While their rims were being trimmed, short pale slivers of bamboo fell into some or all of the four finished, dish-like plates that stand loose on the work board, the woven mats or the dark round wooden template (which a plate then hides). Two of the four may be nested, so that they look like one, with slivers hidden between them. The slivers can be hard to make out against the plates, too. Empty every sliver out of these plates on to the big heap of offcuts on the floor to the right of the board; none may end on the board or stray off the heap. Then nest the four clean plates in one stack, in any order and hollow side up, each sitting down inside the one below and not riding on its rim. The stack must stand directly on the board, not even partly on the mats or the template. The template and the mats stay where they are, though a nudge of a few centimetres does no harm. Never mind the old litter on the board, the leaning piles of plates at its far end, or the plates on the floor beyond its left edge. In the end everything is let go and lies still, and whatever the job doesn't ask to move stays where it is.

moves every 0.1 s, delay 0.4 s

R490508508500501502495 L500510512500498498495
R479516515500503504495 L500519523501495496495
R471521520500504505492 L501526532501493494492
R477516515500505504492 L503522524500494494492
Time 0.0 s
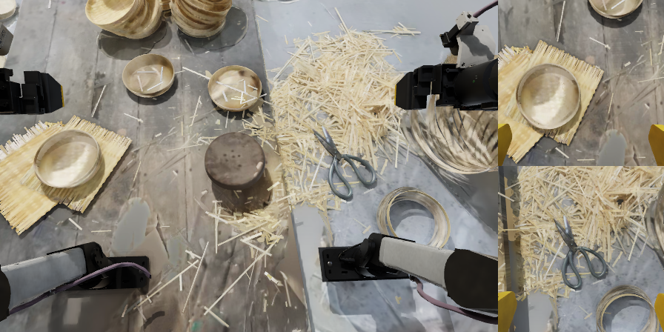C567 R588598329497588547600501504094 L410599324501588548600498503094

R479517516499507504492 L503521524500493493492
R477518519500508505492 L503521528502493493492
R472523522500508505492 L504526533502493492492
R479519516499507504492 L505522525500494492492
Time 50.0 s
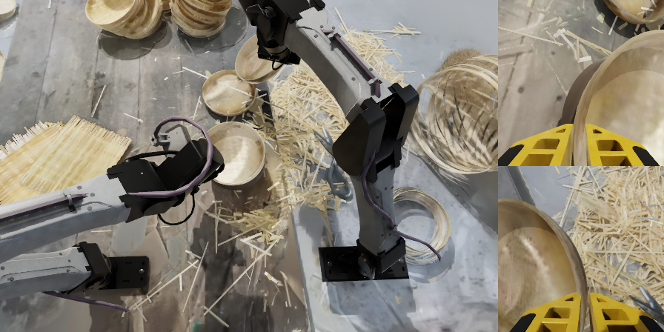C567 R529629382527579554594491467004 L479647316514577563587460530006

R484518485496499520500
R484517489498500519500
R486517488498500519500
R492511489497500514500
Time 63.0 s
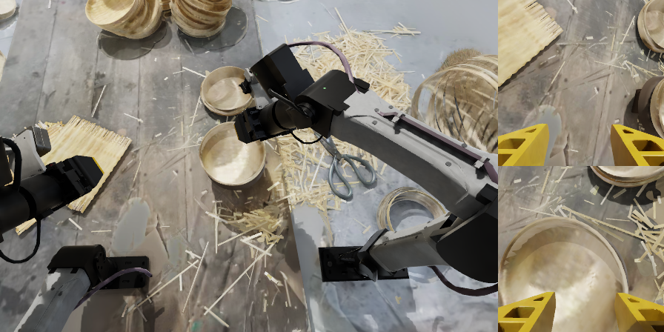C567 R509631331458586528585527545039 L429621299515576563586459529041

R505489495498495506500
R504491496498496506500
R505493497498496505500
R506495497497497505500
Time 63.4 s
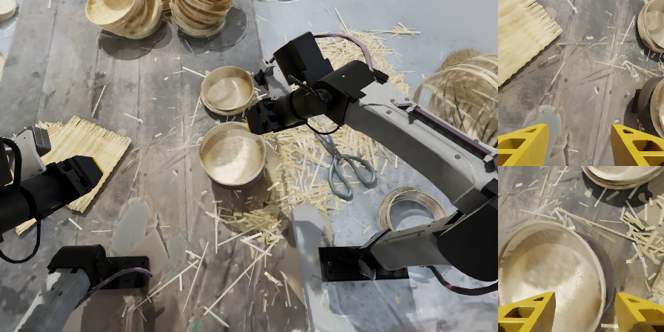C567 R513630334452584525583534545039 L429621299515576563586459529041

R505497497497497504500
R503497496497497504500
R501497495497497503500
R501497495497497503500
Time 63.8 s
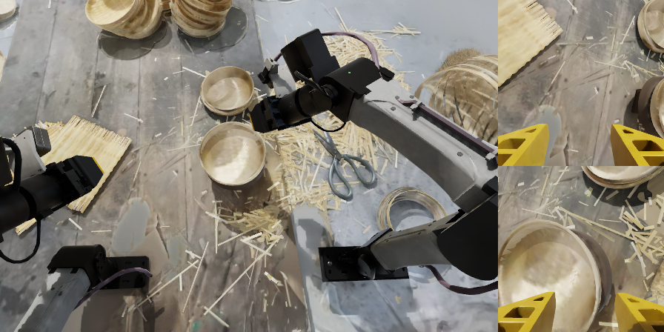C567 R515630334450584523582536545039 L429621299515576563586459529041

R501497496498497503500
R500496497498498503500
R500496496498498503500
R500497497499498503500
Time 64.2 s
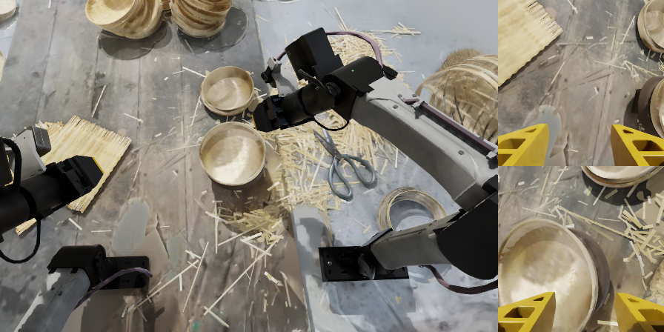C567 R516630334449584522581537545039 L429621299515576563586459529041

R499496498
R500497498
R500498499
R501498499
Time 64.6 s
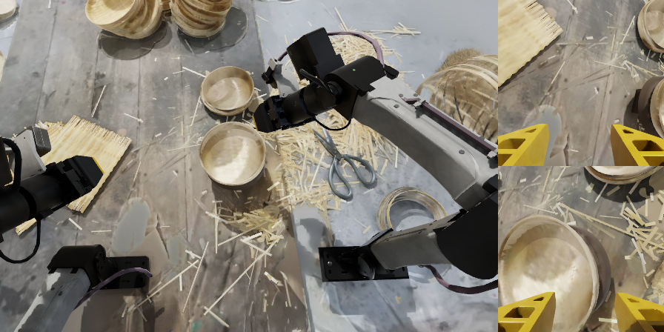C567 R516630334448583520580539545039 L429621299515576563586459529041

R501498500
R501497500
R500497501
R500497500
